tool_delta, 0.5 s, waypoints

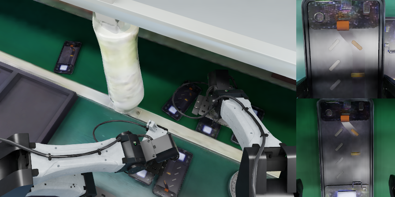R 232 774 371, 15 95 29, 91 -1 -42, 96. L 6 769 222, 17 93 32, 91 -2 -42, 80. Camera 825, 0 87 49, 100 0 0

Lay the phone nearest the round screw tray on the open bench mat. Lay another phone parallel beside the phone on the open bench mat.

R501502543501500501502 L478497533502497501485
